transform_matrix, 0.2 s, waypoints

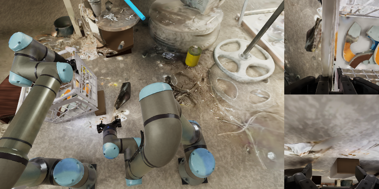R 323 169 49, 81 19 -56, -23 97 0, 85. L 477 303 350, 29 -30 -91, -10 93 -34, 15. Camera -151 -43 1027, 55 -1 -83, -6 -100 -3
right matrix: -0.541 -0.232 0.808 0.323 -0.127 0.973 0.194 0.169 -0.831 0.002 -0.556 0.049; gripper: 0.085
left matrix: -0.950 -0.105 0.293 0.477 -0.196 0.933 -0.301 0.303 -0.242 -0.344 -0.907 0.350; gripper: 0.015

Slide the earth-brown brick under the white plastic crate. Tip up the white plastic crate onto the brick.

right matrix: -0.541 -0.233 0.808 0.324 -0.127 0.972 0.195 0.147 -0.831 0.003 -0.556 0.067
